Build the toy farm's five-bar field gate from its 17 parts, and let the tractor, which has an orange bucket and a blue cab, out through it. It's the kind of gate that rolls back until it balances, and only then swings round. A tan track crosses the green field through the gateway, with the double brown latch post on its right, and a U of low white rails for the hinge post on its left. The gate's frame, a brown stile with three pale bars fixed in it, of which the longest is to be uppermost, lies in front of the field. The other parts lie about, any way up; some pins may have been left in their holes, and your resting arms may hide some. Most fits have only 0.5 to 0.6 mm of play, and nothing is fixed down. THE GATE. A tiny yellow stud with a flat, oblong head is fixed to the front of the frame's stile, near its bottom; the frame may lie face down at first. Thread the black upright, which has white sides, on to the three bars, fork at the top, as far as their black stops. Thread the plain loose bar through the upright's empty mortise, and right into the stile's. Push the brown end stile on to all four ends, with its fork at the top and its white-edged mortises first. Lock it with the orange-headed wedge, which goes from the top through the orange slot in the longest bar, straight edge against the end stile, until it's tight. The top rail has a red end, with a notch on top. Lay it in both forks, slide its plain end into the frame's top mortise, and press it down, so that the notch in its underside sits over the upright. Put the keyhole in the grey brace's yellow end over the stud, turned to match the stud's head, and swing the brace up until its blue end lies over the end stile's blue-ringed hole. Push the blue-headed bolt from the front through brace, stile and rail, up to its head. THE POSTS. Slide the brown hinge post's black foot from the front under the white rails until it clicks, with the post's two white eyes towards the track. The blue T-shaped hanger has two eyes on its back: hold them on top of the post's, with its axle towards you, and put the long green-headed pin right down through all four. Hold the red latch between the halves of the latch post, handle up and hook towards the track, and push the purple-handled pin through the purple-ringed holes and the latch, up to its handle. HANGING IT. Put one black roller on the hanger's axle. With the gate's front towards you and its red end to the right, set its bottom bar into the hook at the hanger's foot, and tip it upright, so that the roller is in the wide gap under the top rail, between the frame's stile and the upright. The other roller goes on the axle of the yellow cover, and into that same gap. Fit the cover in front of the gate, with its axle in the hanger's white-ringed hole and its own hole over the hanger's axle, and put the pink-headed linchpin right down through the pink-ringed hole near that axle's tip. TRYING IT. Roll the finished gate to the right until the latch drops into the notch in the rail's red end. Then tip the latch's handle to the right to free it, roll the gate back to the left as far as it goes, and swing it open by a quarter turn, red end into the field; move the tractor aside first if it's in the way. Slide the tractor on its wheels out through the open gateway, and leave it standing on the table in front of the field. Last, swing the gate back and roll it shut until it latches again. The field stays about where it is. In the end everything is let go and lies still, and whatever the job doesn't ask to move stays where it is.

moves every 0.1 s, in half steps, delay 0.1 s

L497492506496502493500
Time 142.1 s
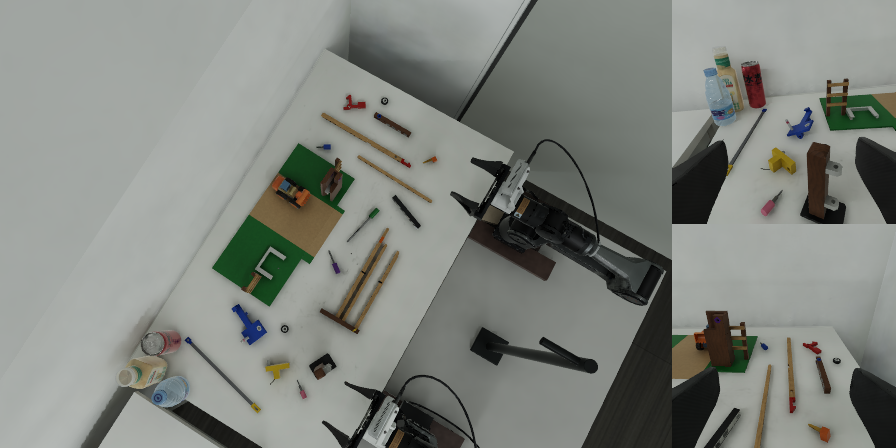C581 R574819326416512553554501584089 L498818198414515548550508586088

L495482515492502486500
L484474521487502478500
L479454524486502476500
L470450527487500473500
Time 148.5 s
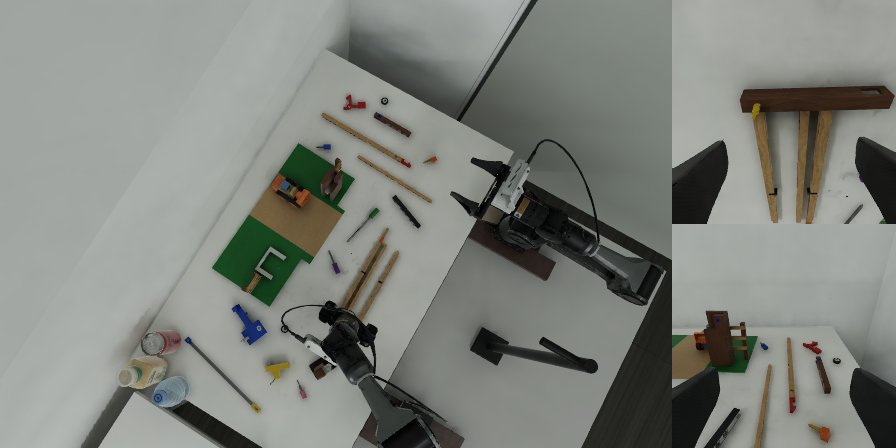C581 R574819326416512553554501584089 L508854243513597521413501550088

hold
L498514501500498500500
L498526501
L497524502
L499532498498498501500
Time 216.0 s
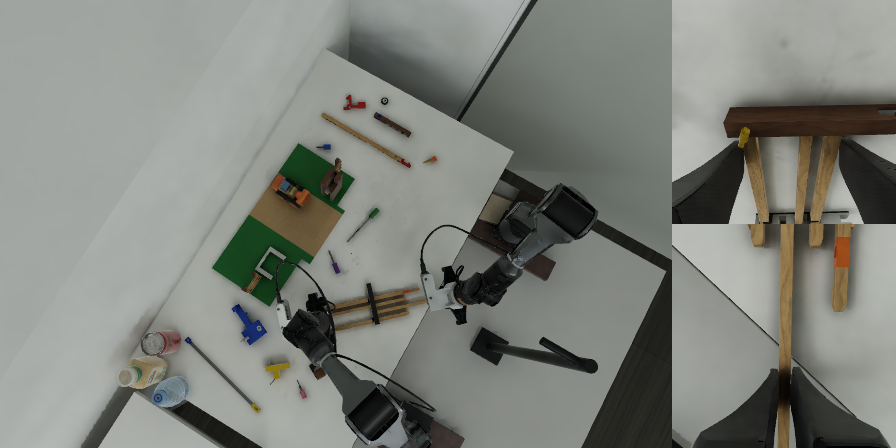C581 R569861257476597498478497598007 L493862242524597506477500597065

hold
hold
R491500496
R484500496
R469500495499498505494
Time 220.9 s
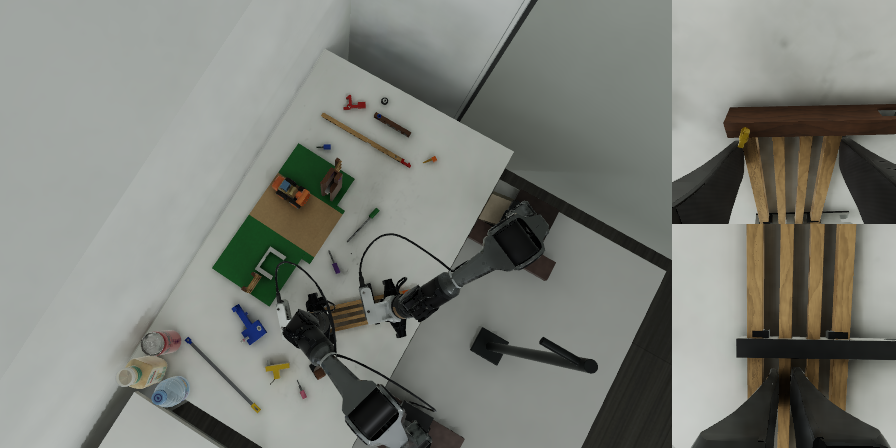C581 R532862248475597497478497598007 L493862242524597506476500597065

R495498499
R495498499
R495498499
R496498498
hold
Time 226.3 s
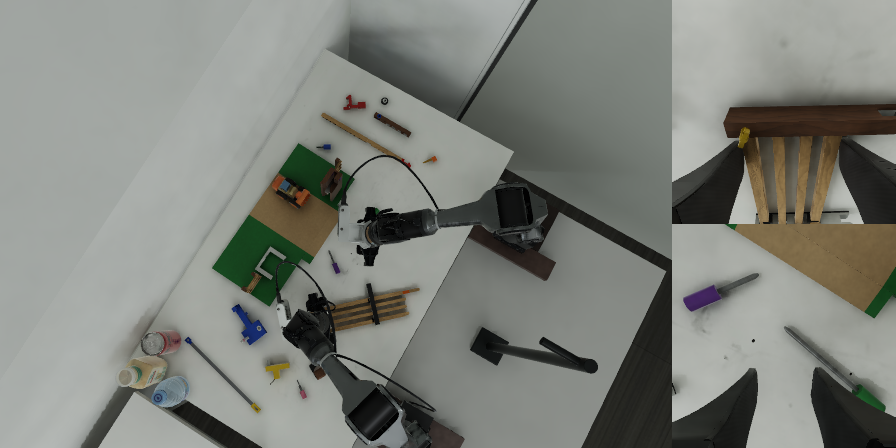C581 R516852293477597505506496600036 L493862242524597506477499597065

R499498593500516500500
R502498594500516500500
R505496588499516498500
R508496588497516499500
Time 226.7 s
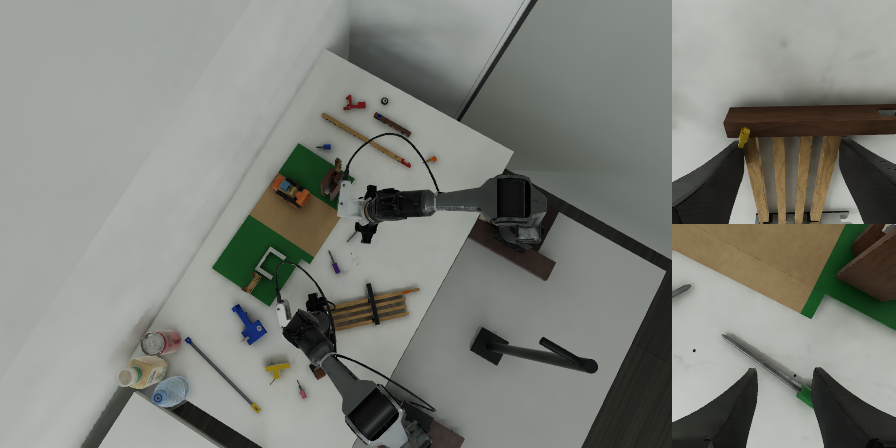C581 R516851308478597507514496599036 L493862242524597506477499597065

R512498588497516499500
R515500589497516499500
R519500588500516500500
R522498589500516500500
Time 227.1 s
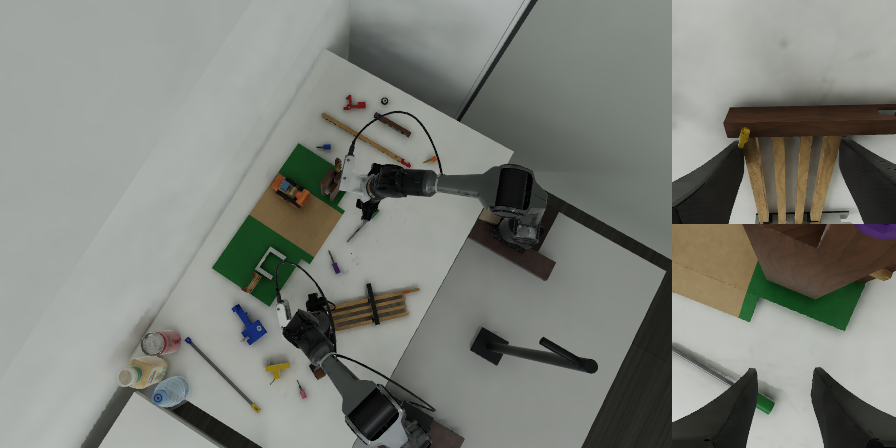C581 R518850322478597508522497597036 L493862242524597506477499597065

R525500590497516499500
R518500562497512499500
R519500561498512501500
R524502565498512501500
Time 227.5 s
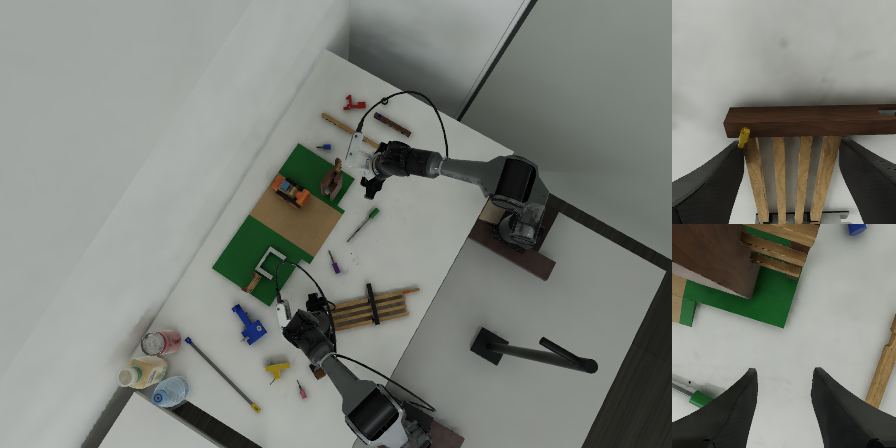C581 R521849334479597510529497596036 L493862242524597506477499597065

R532502581498516501500
R524502560497512499500
R527502558497512499500
R532504562497514499500
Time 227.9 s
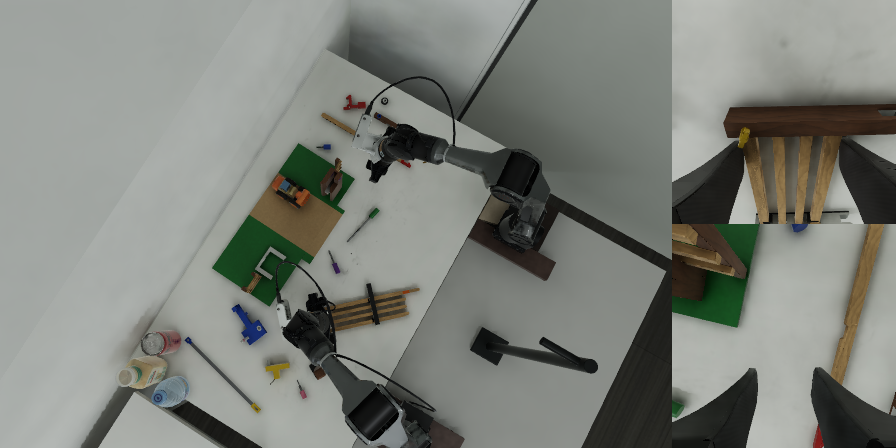C581 R525848344479597511535497594036 L493862242524597506477499597065

R540506576497516499500
R531506556498512501500
R534508554498512501500
R539510558497514502500
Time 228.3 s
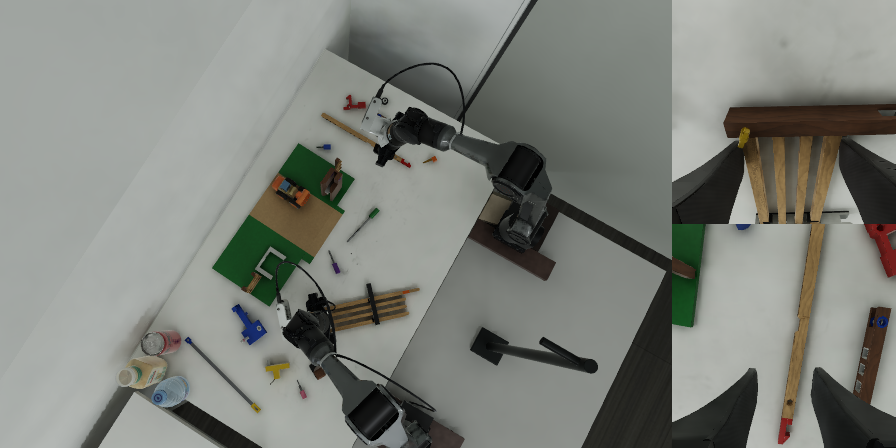C581 R530847354480597513540497591036 L493862242524597506477499597065

R545510569497516502500
R535510551496512500500
R531512545498512501500
R526512540498510501500
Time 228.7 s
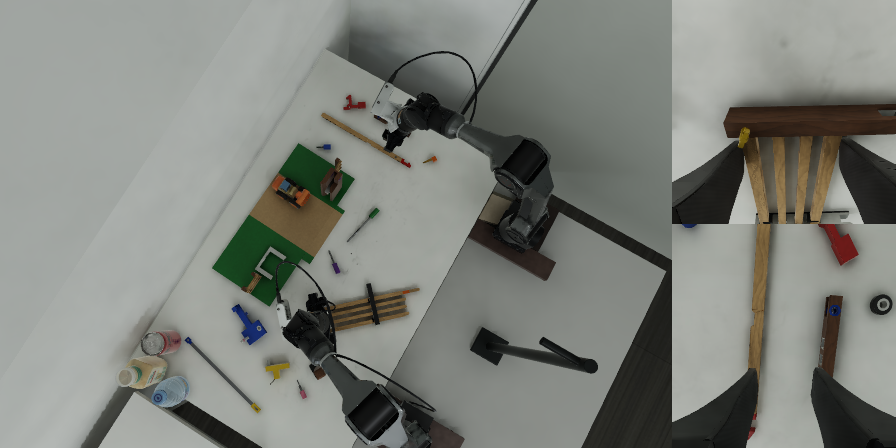C581 R536847363480597514546497589036 L493862242524597506477499597065

R527514542498510501500
R525514539499510503500
R518512531499508503500
R507516524499508503500
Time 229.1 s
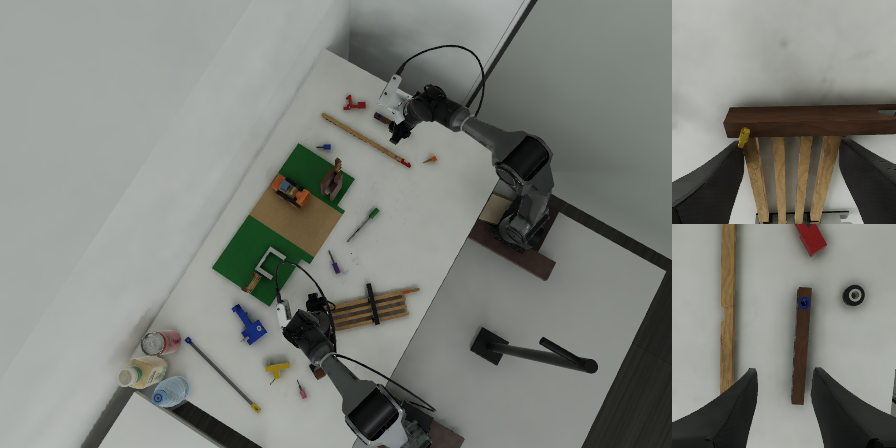C581 R540848369480597514549497587036 L493862242524597506477499597065

R500522516499506503500
R496526514499506503500
R496526514499504503500
R497528511
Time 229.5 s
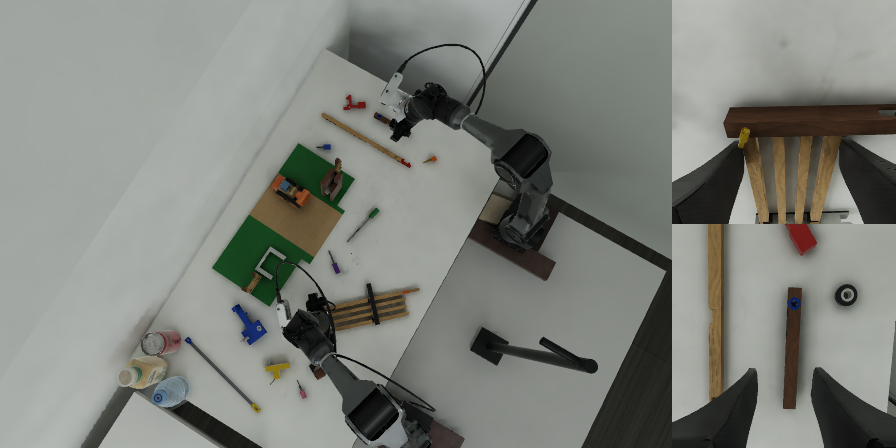C581 R540850370480597515550497587036 L493862242524597506477499597065

R499526510
R499522510499506503500
R502518508498506504500
R503514505497506502500
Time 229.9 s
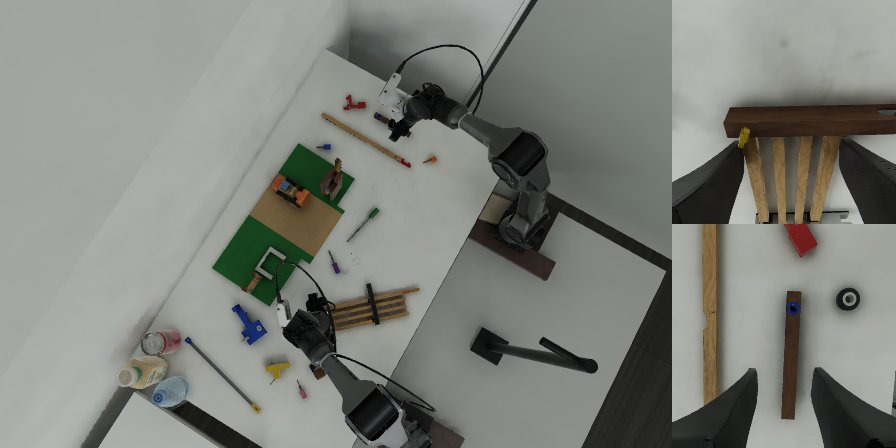C581 R540852371480597515549497587036 L493862242524597506477499597065

R505514504
R505514504
R505512504
R502510503
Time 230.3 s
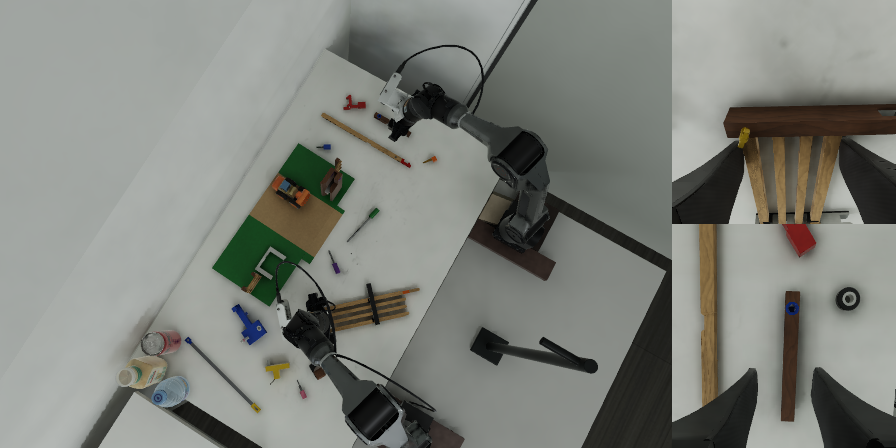C581 R540852371480597514550498586036 L493862242524597506477499597065

R501506502
hold
hold
hold
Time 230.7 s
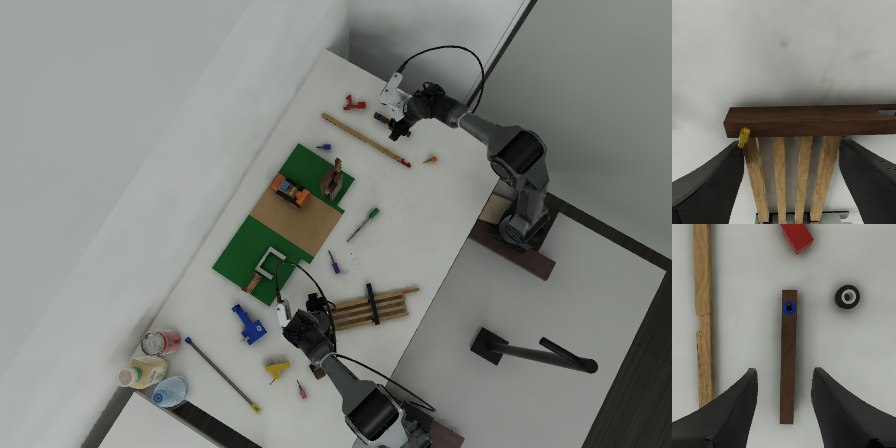C581 R540853372480597514551498586036 L493862242524597506477499597065

hold
R499512503
R499524505503500501500
R499522505
R495522503
R495520503
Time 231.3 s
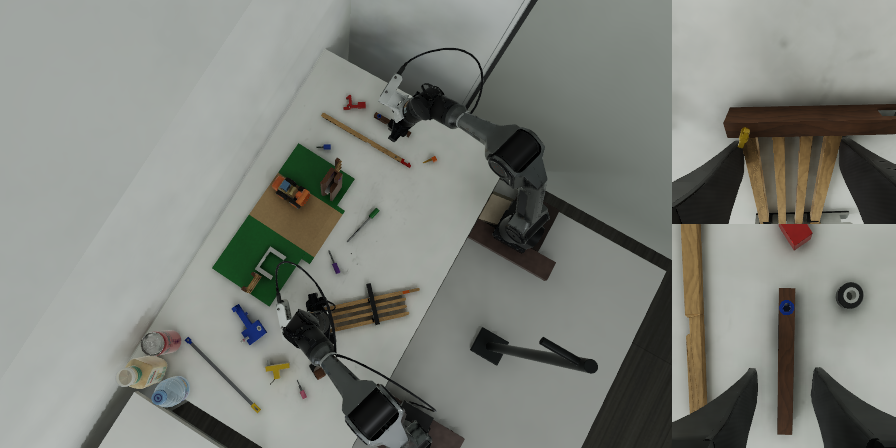C581 R540857372480597515552498585036 L493862242524597506477499597065

R494520501
R495516499
R492514498
R492512498
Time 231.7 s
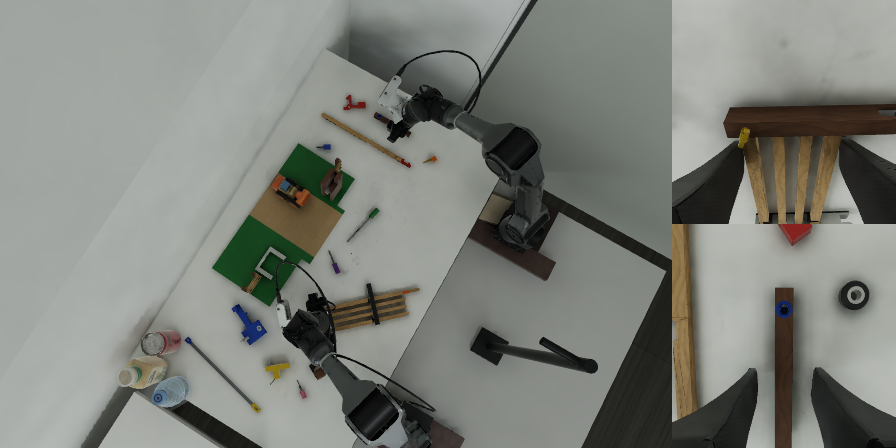C581 R540860373480597515553498585036 L493862242524597506477499597065

R491514496
R491514496
R492508495
R492502495
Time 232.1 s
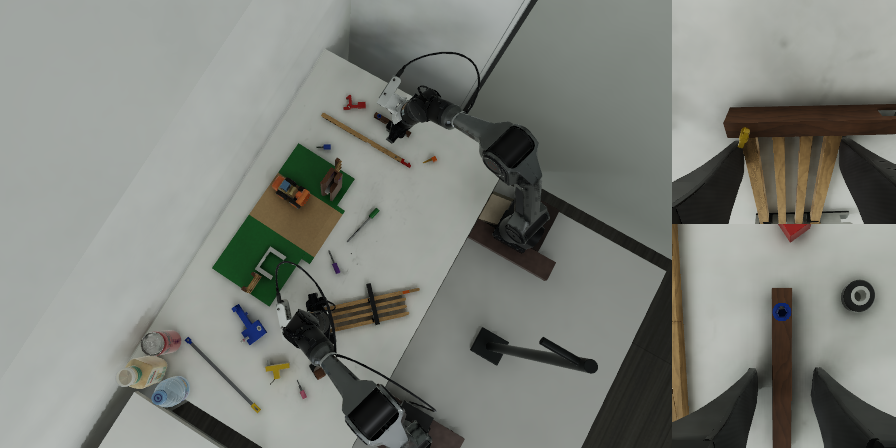C581 R539862373480597515553498585036 L493862242524597506477499597065

R492498495
R492498495
R492498495501496502464
R494498494501496502464
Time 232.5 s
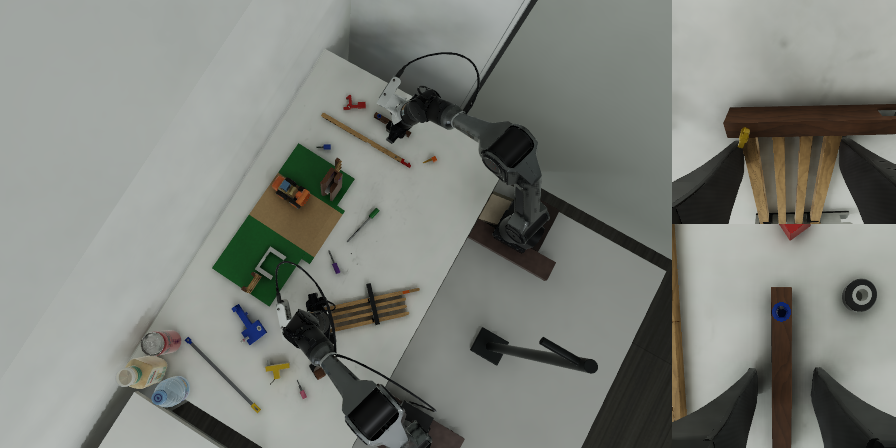C581 R539863373480597515553498585028 L493862242524597506477499597065

R495498496501496502480
R498498497500498500490
R498498497500498500490
R498498497500500500490
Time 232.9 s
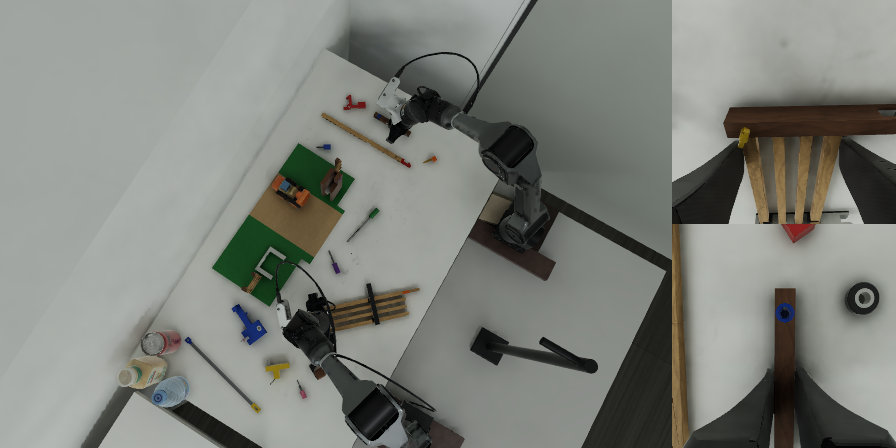C581 R539863373479597515552498585012 L493862242524597506477499597065

hold
hold
hold
hold
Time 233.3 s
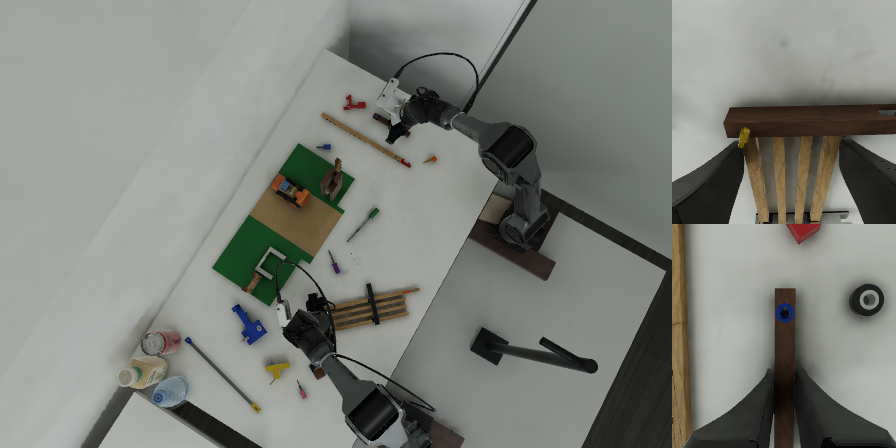C581 R539863373479597515552498586012 L493862242524597506477499597065

hold
R504484495499502498490
R505468488498504497490
R497466460494508494490
R490472436491512493490
R488482435492512495490
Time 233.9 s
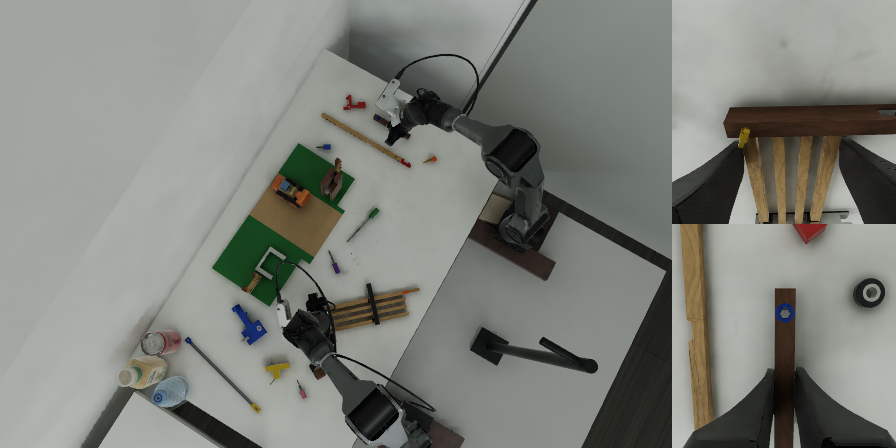C581 R538859369480597514555499584012 L493862242524597506477499597065

R492490428491516493490
R497494423490518492490
R500496433492516491490
R502496429492516491490
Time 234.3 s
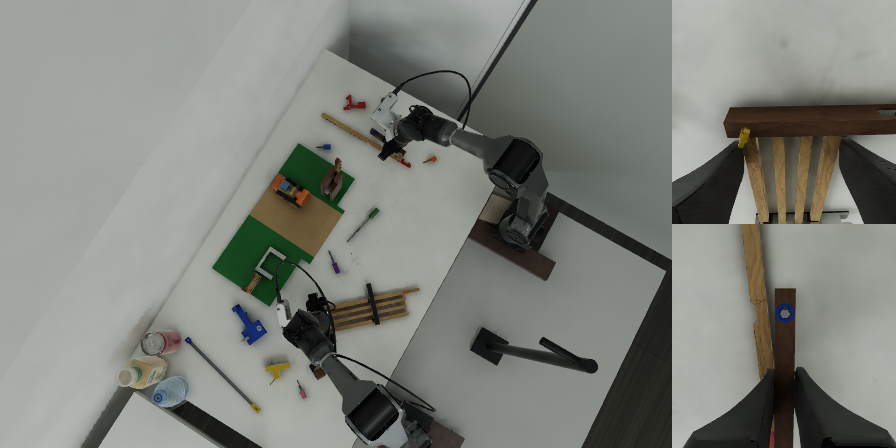C581 R535856357483598512562502578012 L493862242524597506477499597065

R505498423494518490490
R508498435495516491490
R513500432497518490490
R517500427497518490490
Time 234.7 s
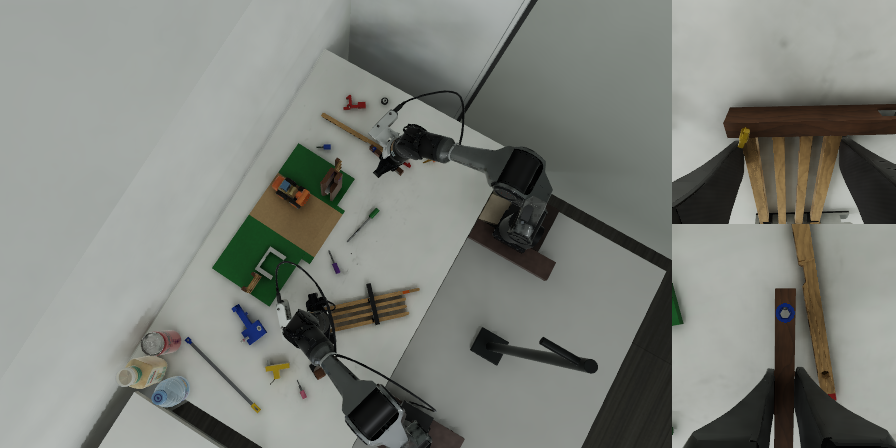C581 R534855344486599510569502572012 L493862242524597506477499597065

R522500422497522488490
R527502419497524488490
R531502419499526487490
R535504421502526487490
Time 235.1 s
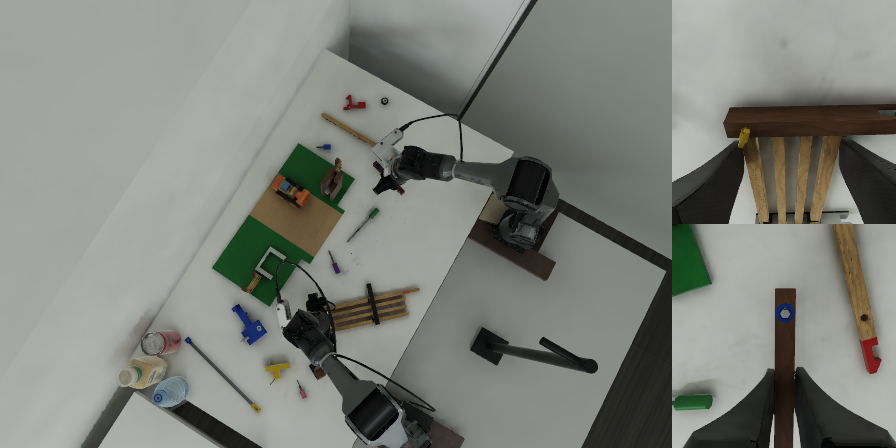C581 R535854331490599510578502563012 L493862242524597506477499597065

R541504425505528488490
R548506428506528487490
R548506439506526487490
R552508442507526489490
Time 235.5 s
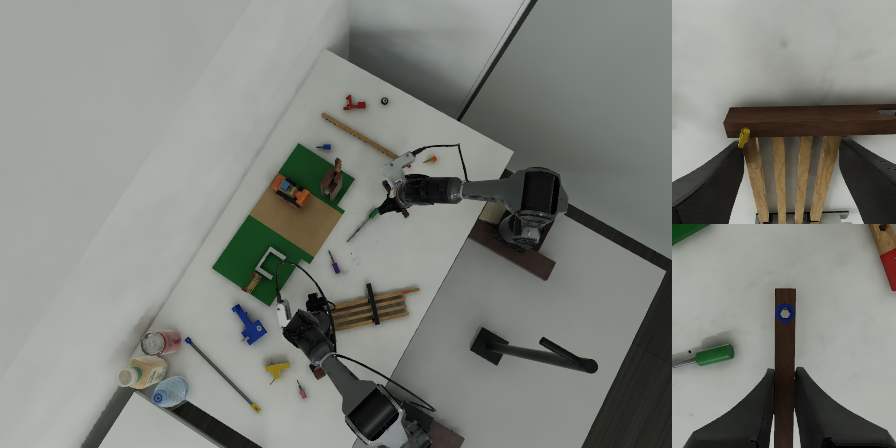C581 R540853316493599512587500550012 L493862242524597506477499597065

R557508443511528491490
R554510457511526491490
R558512461514528492490
R563512461515528494490
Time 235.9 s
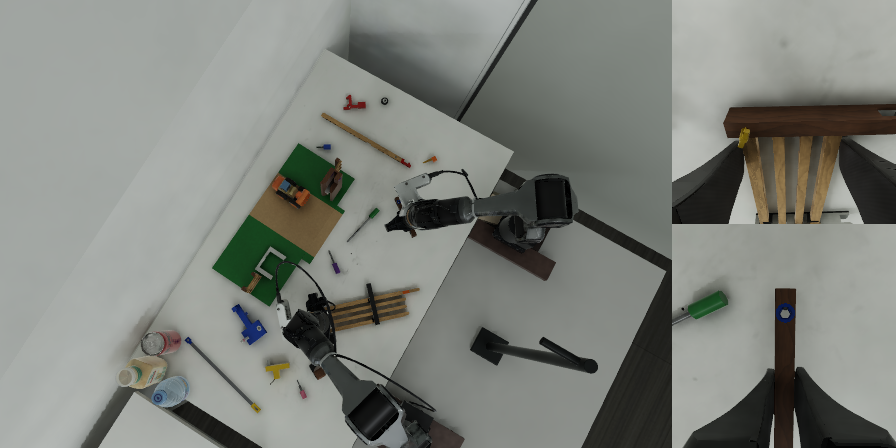C581 R545852305494599515593500537012 L493862242524597506477499597065

R555512475515522494490
R550516482516522495490
R547518489514520496490
R539518496514516496490
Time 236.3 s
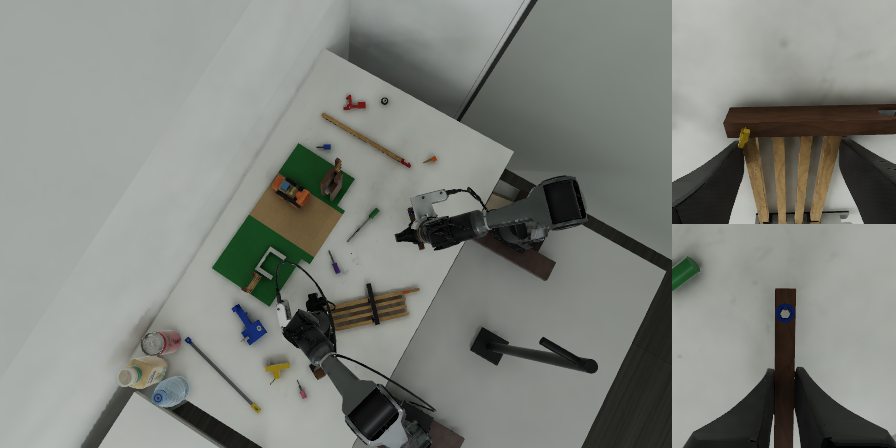C581 R552853297493598519597502523012 L493862242524597506477499597065

R526528505513508495490
R517534513512502493490
R512538516511498491490
R512540516512498488490
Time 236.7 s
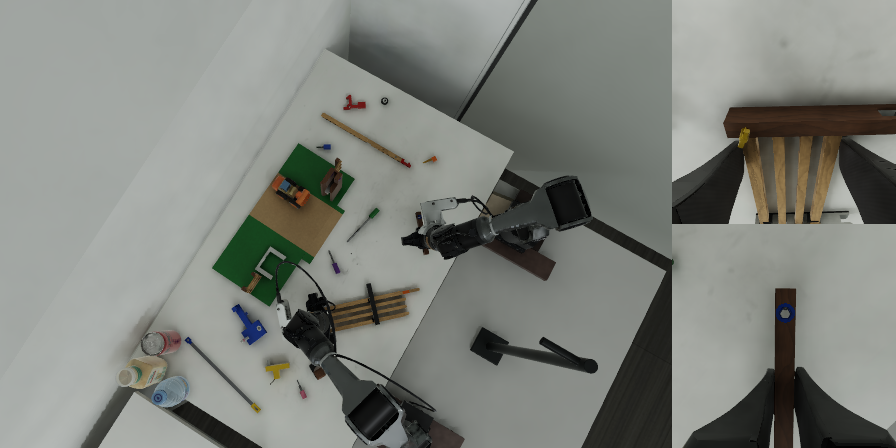C581 R555855295492598521599504516012 L493862242524597506477499597065

R513532518511496487490
R513530518511496487490
R513530518512496488490
R514530520512496488490
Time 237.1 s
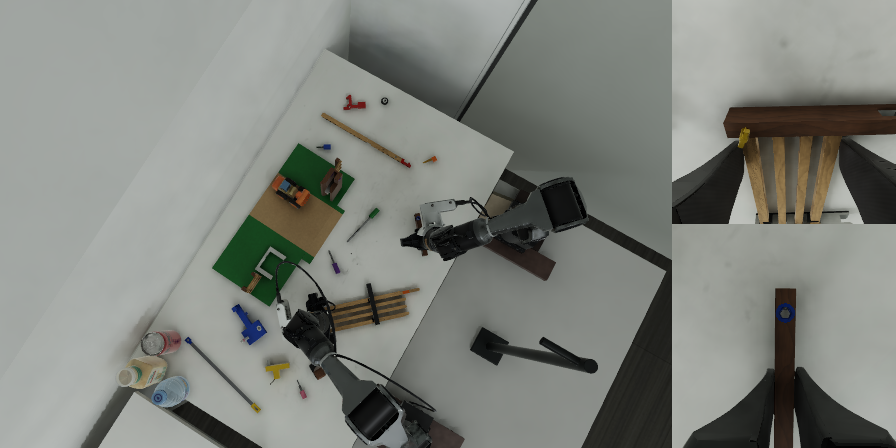C581 R555858295492598521599505516012 L493862242524597506477499597065

R514530520512498488490
R514532520511496487490
R513528518511496487490
R514524520511496487490
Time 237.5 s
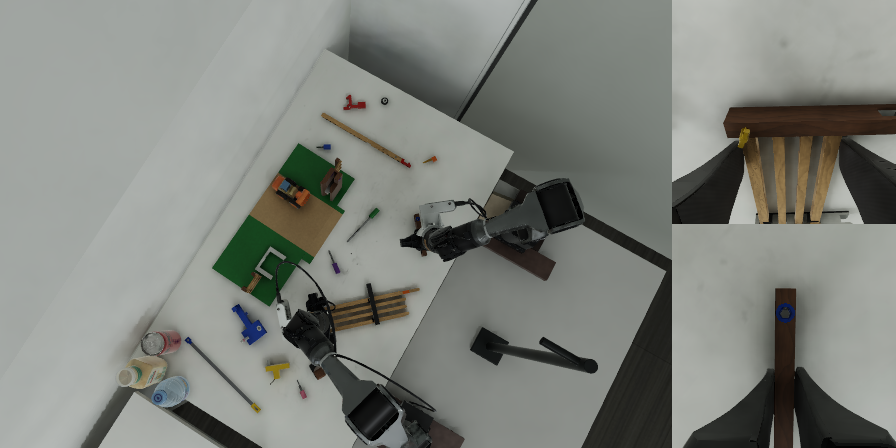C581 R555860295492597521599505516012 L493862242524597506477499597065

R514520520511496487490
R514518520511496487490
R514518520511496487490
R514516520512496488490
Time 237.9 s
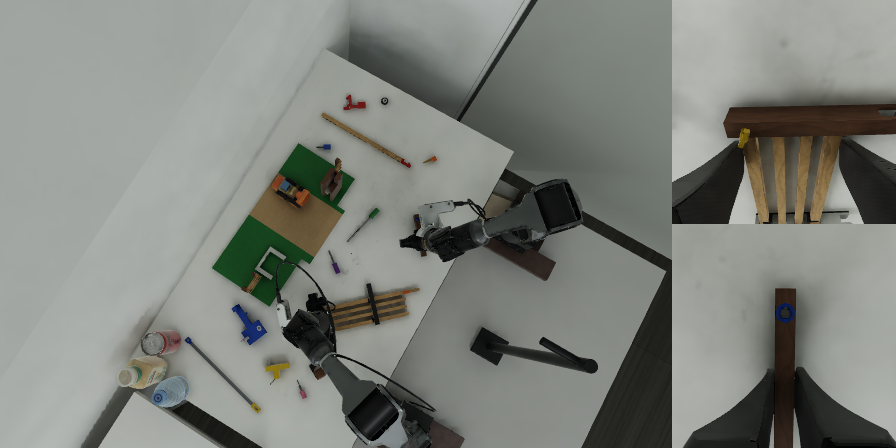C581 R555861295492597521599504516011 L493862242524597506477499597065

R512512516508498490490
R512506512508500493490
R511504510504500495490
R509502507
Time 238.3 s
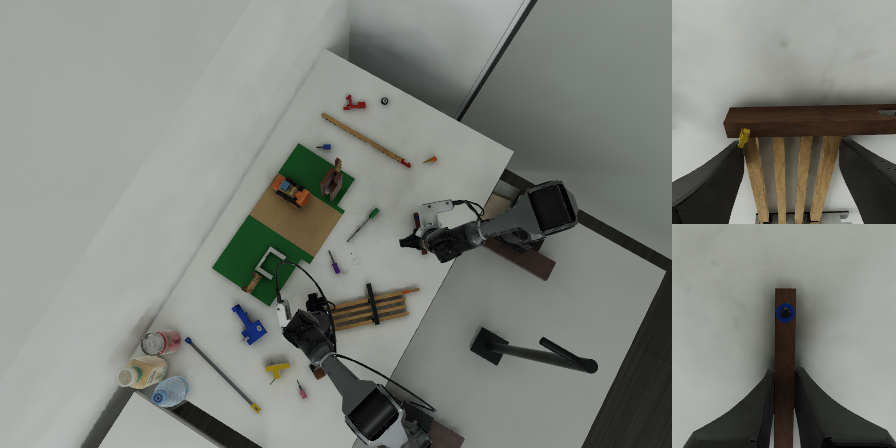C581 R555863297495597524598500518011 L493862242524597506477499597065

R505500504
hold
hold
hold
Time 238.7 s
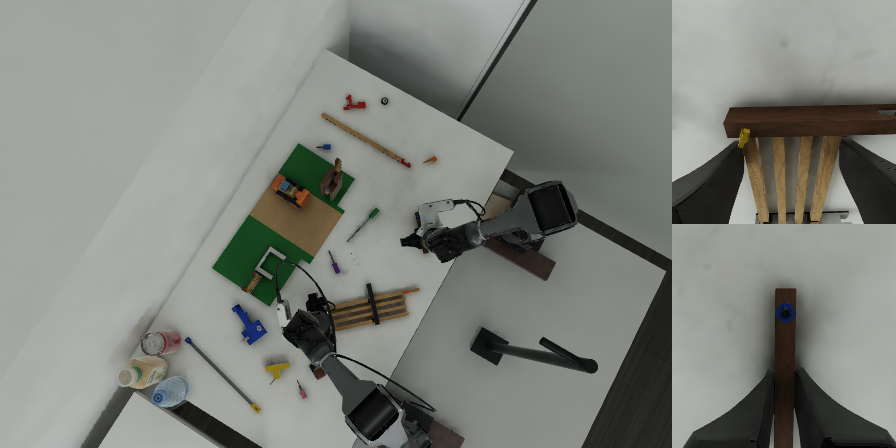C581 R556863297496597525598499518011 L493862242524597506477499597065

R500500500500500500520
R500500500500500500520
R500500500500500500515
hold
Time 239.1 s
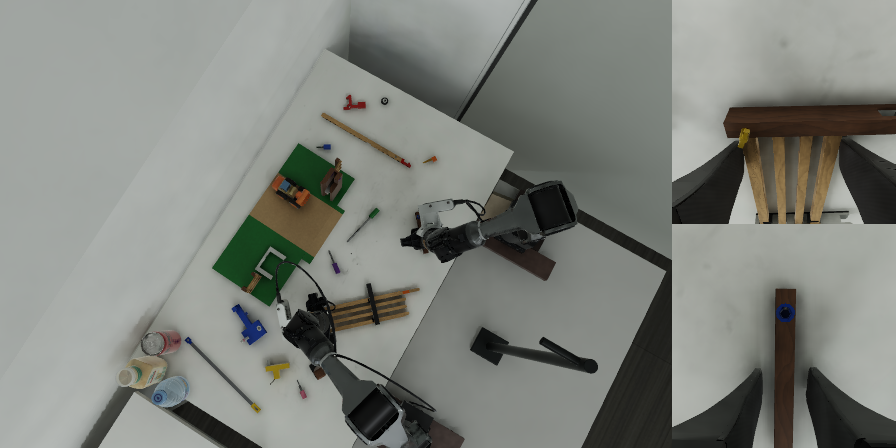C581 R556863297496597525598499518030 L493862242524597506477499597065

hold
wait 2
R503490498499500498500
R507480496500500496500
R508468493
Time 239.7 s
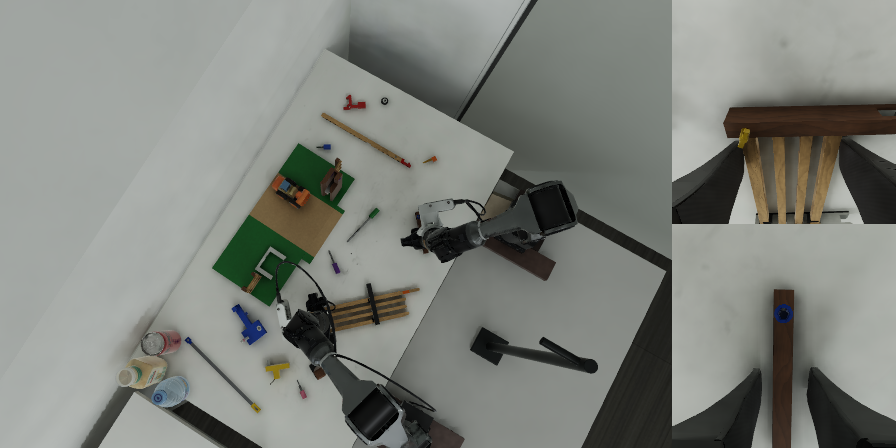C581 R557862298497597526598498518030 L493862242524597506477499597065

R500458488
R495462491497492499500
R495468496497482495500
R495476499497468490500
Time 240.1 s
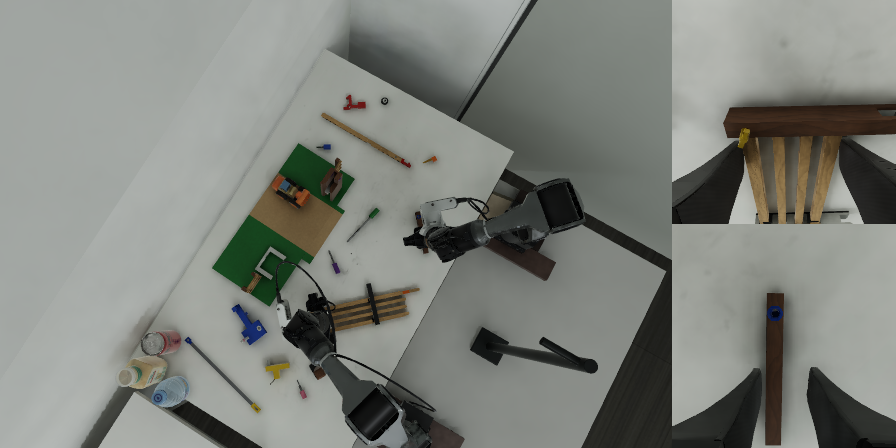C581 R558858297499597526598495520030 L493862242524597506477499597065

R495480499496460489500
R494482501496456489506
R494484501496454489506
R494486501496454489500
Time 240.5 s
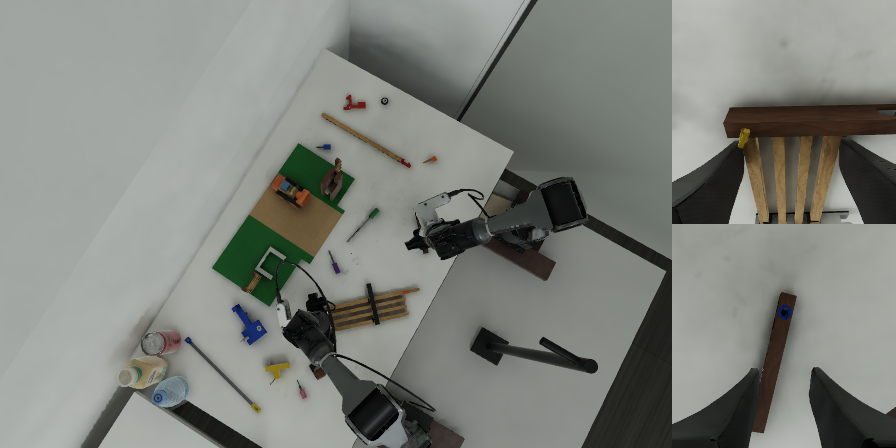C581 R559855298501597525590488542034 L493862242524597506477499597065

R492486502496454489500
R492486502494454490500
R492486502494454490500
R491486501494454490500
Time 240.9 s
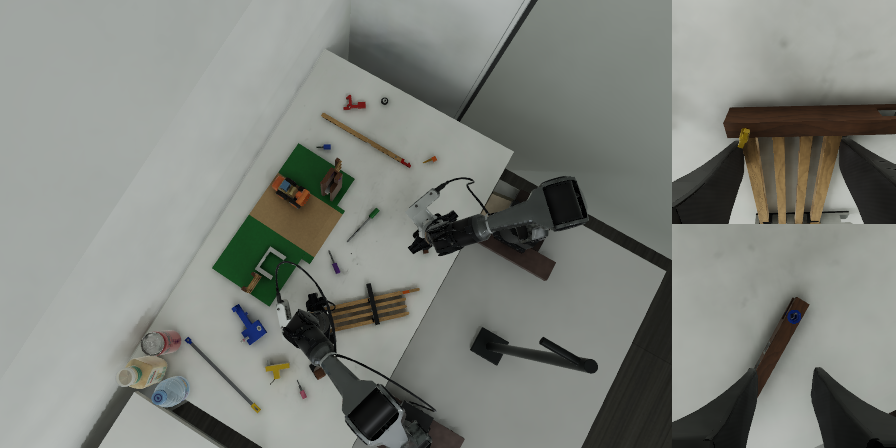C581 R560854299503597524574482564036 L493862242524597506477499597065

R491486501495454491500
R491488501493454492500
R491488501493454492500
R489488502493454492500
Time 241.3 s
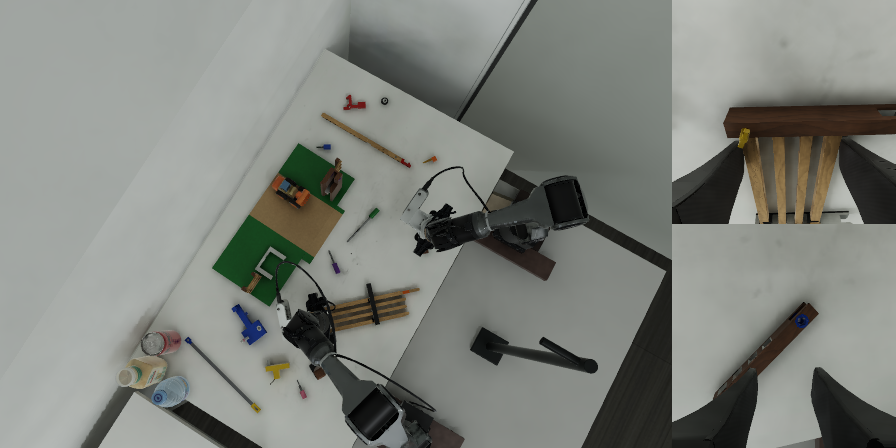C581 R560853300504597523553478582036 L493862242524597506477499597065

R489486502491454493500
R489486502491454493500
R488488500491452493500
R488488500491452493500
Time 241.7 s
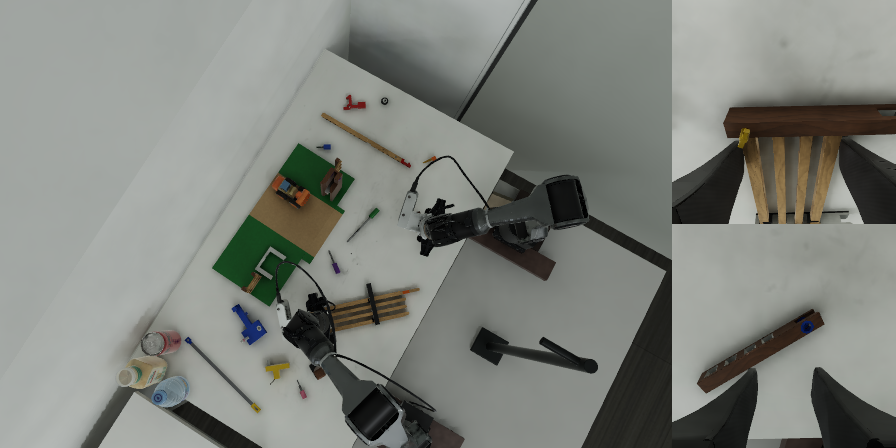C581 R561852301505598522527478594036 L493862242524597506477499597065

R488488500491452496500
R488488500491454496500
R488488500491454496500
R487488501491454496500
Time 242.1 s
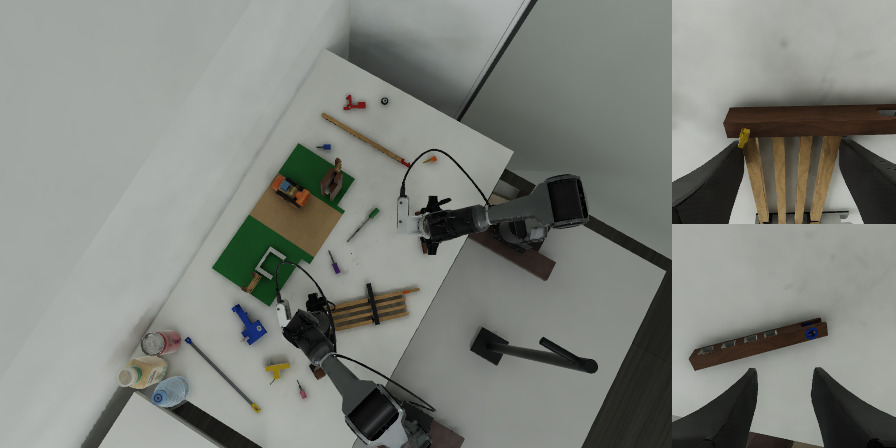C581 R561851303506598520499480598036 L493862242524597506477499597065

R486488499491454496500
R486490499489454497500
R487490498489454497500
R487490498490452499500
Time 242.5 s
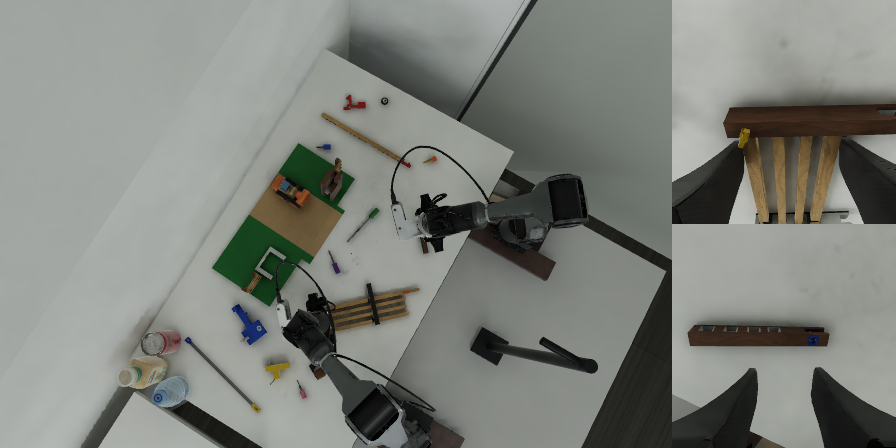C581 R560851304506598517472485595036 L493862242524597506477499597065

R486490499490452499500
R486490499490452499500
R486488499488454500500
R486490499488454500500
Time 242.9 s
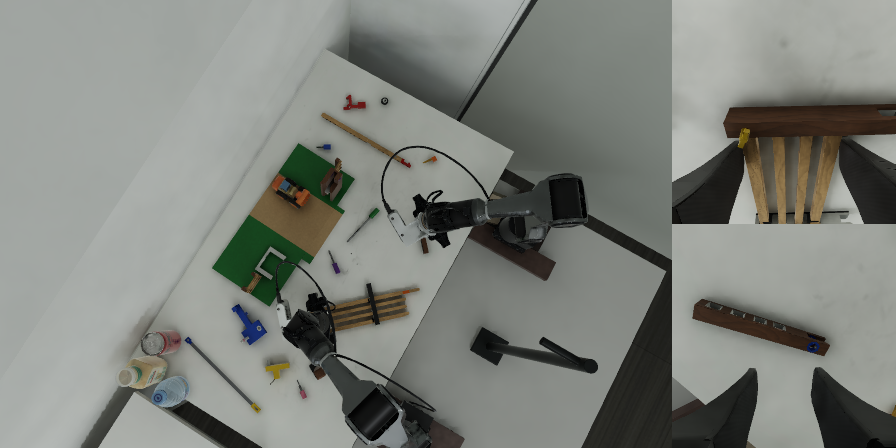C581 R560850305505599515446490584036 L493862242524597506477499597065

R486490499489454502500
R485490497489454502500
R485490497489454502500
R485488497489454502500
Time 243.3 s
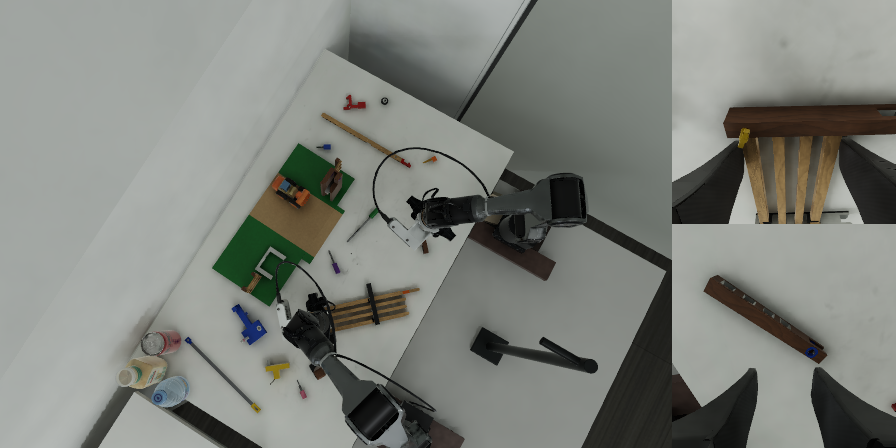C581 R560850306505599512425495566036 L493862242524597506477499597065

R485490497489452502500
R485490497488452503500
R485490497489454504500
R485492497489454504500
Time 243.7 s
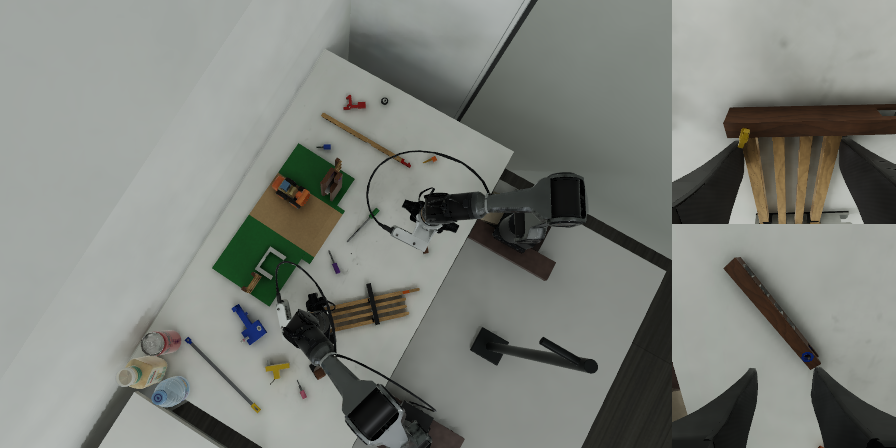C581 R559849308504599509410500543036 L493862242524597506477499597065

R485492497489454504500
R482492497490454506500
R477492497490454506500
R477492497489454509500
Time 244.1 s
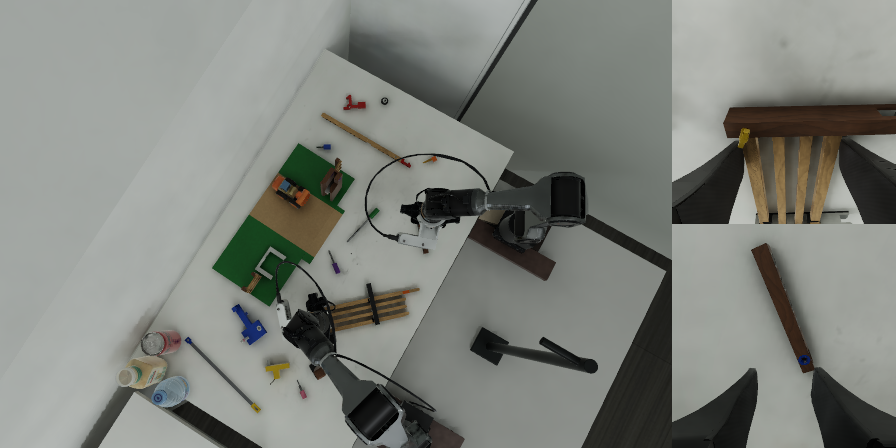C581 R558849309503600507401502517036 L493862242524597506477499597065

R477494497489454509500
R478498499491456508500
R477500497492460510500
R477506497492476510500
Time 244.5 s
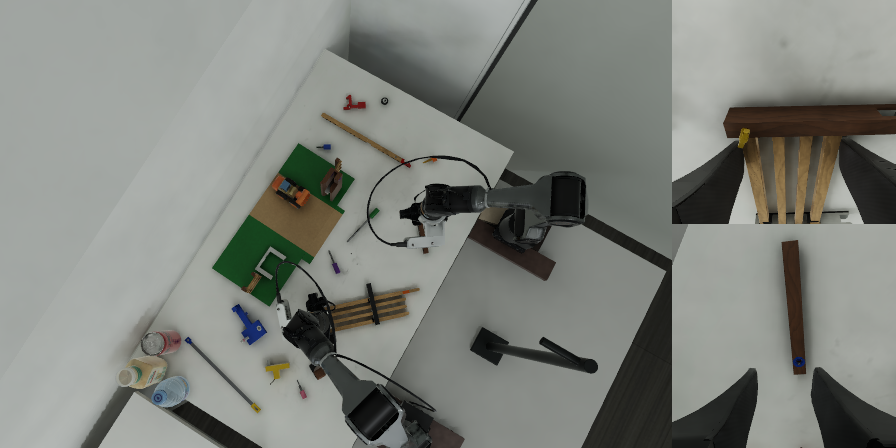C581 R557849310502600503401502490036 L493862242524597506477499597065

R478512494493490509500
R483518494494500506500
R486520492494502506500
R489520493494502506500
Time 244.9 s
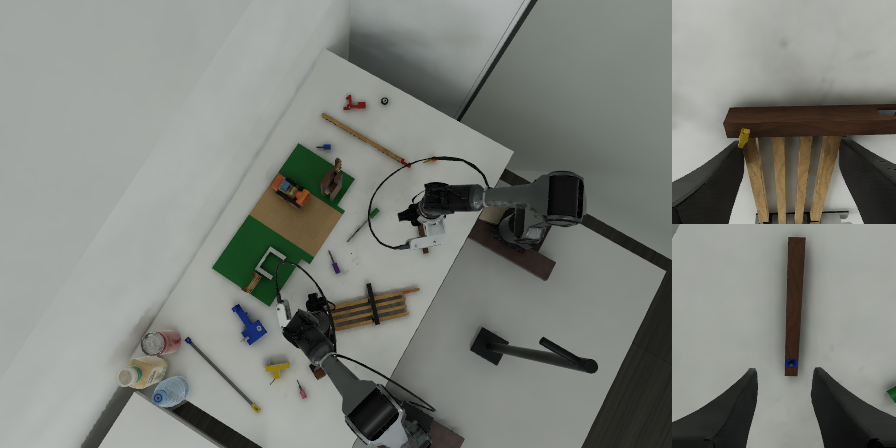C581 R556851310500600502402501481036 L493862242524597506477499597065

R489518493494502506500
R487514494494504506500
R487508494494504506500
R487504494494504506500
